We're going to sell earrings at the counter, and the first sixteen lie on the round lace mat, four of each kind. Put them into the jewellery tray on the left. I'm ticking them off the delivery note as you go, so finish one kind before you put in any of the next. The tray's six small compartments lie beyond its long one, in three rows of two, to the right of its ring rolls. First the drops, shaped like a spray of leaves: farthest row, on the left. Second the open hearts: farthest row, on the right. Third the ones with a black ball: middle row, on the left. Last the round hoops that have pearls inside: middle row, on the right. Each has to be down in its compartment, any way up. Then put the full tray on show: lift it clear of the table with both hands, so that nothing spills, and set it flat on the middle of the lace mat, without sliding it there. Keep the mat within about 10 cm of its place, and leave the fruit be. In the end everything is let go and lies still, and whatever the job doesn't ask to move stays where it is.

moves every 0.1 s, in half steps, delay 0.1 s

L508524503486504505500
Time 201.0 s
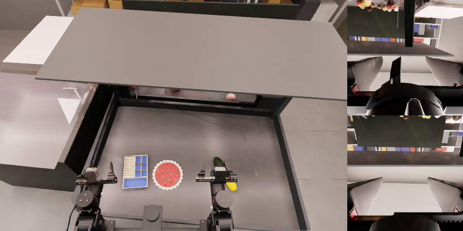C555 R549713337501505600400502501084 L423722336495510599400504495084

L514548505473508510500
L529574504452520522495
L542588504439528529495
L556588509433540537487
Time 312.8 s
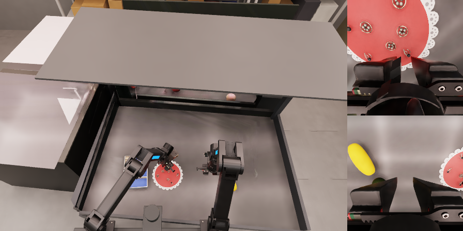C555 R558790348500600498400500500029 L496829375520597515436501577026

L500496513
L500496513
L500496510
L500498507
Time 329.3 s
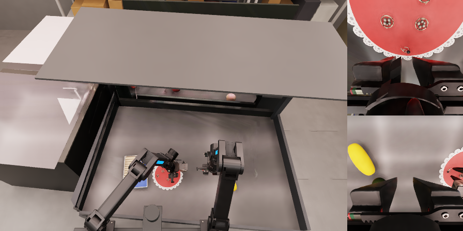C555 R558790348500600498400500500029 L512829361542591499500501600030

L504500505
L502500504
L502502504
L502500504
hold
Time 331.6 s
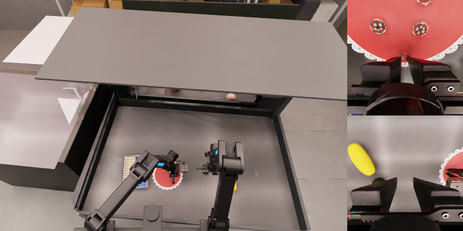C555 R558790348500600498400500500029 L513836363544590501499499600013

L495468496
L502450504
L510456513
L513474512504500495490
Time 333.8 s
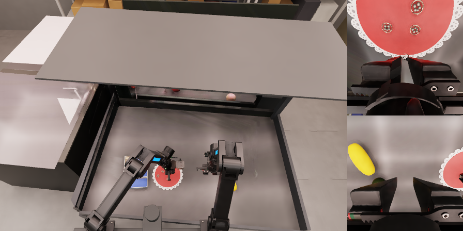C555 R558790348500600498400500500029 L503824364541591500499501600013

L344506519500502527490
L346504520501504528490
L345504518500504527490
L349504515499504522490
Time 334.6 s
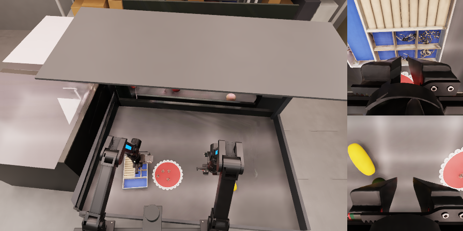C555 R558790348500600498400500500029 L450824374520598502498498600013

L482544487496504502490
L497528488
L498514489
L497508490
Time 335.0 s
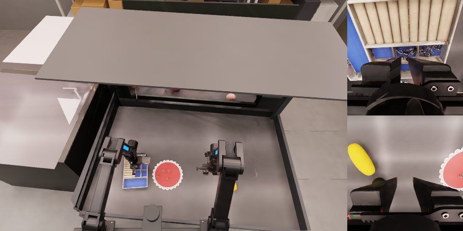C555 R558790348500600498400500500029 L447829373520598501499499600013

L496508489
L496508489
L497508488
L497506490
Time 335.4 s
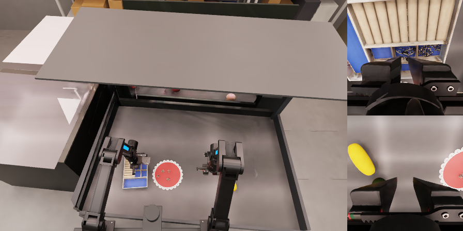C555 R558790348500600498400500500029 L447830373520598501499499600013

L498504493
L498504493
L498502496
hold
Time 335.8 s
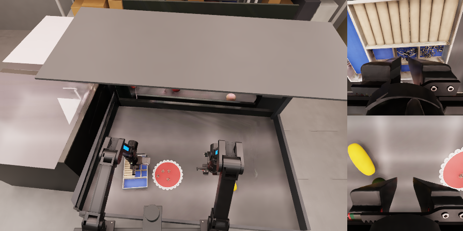C555 R558790348500600498400500500029 L447830373519598500500500600013

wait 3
L500500500500500500514
L500498500500500500506
L505476496
L511454496
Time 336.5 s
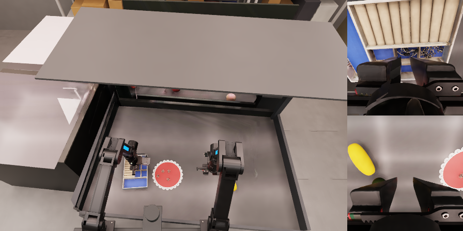C555 R558790348500600498400500500029 L446830372519598500500500600020

L558456488501500506512
L600472479503498512513
L628488458501500518507
L626492457502496521500
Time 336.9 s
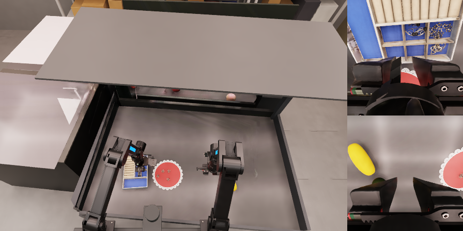C555 R558790348500600498400500500029 L459825367513599499502501600030

L597504472504494518500
L573518482502492514500
L535528486500492510500
L519526491499494504500
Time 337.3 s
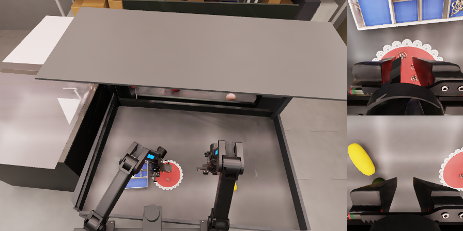C555 R558790348500600498400500500029 L478826361502600500502500600030

L509514502
L504504505
L504498508
L504498505
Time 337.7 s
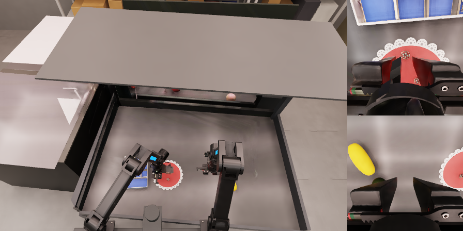C555 R558790348500600498400500500029 L479829360501600499501501600030

hold
hold
hold
L500514500
L500528500
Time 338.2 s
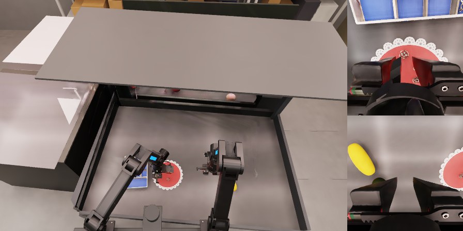C555 R558790348500600498400500500030 L479829360501600500500500600030

L500532500
L502526501
L504518505
L502516504
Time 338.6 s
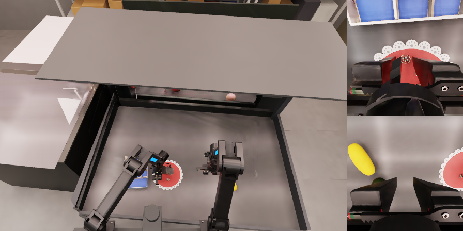C555 R558790348500600498400500500030 L479835359501600499500501600030

L502510504502500501480
L502506504503500500480
L501506496498500499489
L500506493498500499494
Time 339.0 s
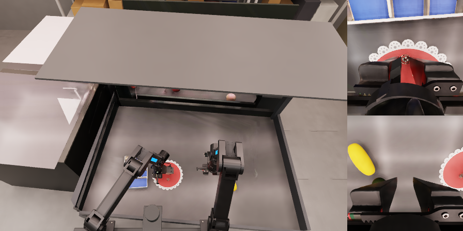C555 R558790348500600498400500500030 L479835361500600501500499600017

L500506493498500499494
L500506493497500498494
L500494493498500499504
L500482493
L502466494
L503450502
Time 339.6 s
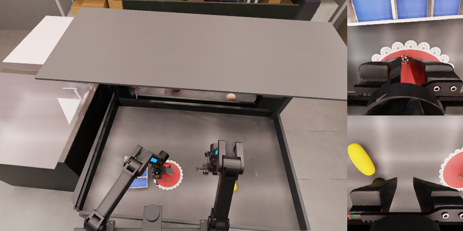C555 R558790348500600498400500500030 L478835359500600500500500600017

L509458514
L507474515
L502488507
L504488508
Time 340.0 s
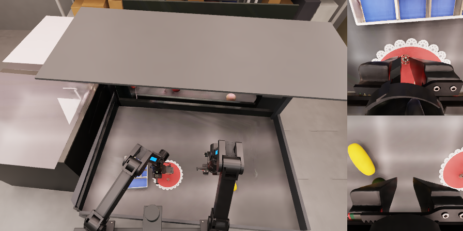C555 R558790348500600498400500500030 L479831359500600500500500600017

L506488509
L506488509
L504490508
L502492507
L502496504
